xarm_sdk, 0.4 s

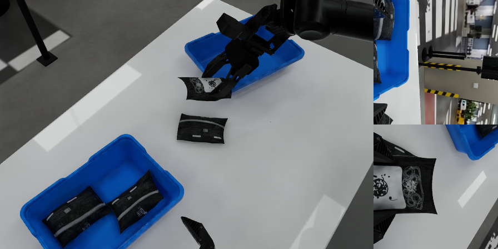R 533 -122 121, 39 53 -75, 79 -62 -3, 63. L 362 271 210, 94 -29 -19, -28 -96 8, 100. Camera 188 386 833, 36 -44 -82, -77 -63 0
right.set_servo_cartesian([532.5, -122.4, 121.0, -177.6, -41.2, 50.2])
right.set_gripper_position(541)
left.set_servo_cartesian([362.4, 270.6, 210.3, 156.2, -77.8, 6.8])
left.set_gripper_position(850)

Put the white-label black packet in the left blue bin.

right.set_servo_cartesian([520.5, -55.9, 120.3, -177.6, -42.8, 54.6])
right.set_gripper_position(194)
